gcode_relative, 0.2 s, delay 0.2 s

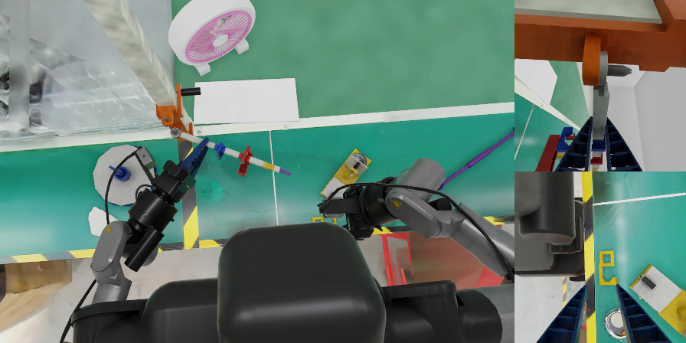R 175 -205 72, -13 37 -92, 99 -1 -14, 38. L 365 102 182, 77 -63 -1, 6 6 100, 14. Camera 129 3 1147, 17 -1 -99, -8 -100 0

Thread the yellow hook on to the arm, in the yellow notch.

T1 G91 G1 X2.7 Y11.0 Z-0.6 A-2.3 B-4.0 C0.2 S37.4
T2 G91 G1 X0.0 Y0.0 Z0.0 A0.0 B0.0 C0.0 S0.0
